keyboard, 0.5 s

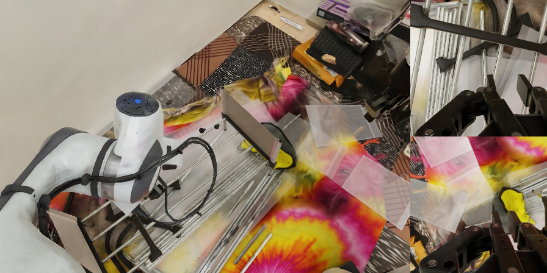R 382 509 305, 1 100 -1, -90 1 -43, 16. L -166 688 178, -16 97 -18, -76 -1 65, 32. Camera 890, 0 90 44, 100 0 0

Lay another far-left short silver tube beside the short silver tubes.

L> a57 f1 w21 k1 j1
